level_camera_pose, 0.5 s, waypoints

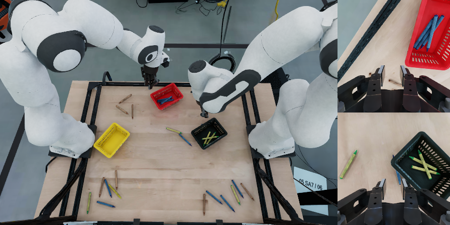R 187 911 440, 26 96 -13, -23 -7 -97, 27. L -119 911 611, -19 96 -21, 64 -4 -77, 28. Camera 1016, -1 90 44, 100 1 0
R547728360526596487477493403027 L470728403481596479564496423028

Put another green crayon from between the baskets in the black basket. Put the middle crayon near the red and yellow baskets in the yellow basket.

R561739389519597484435500424027 L436740396481597483564499423029
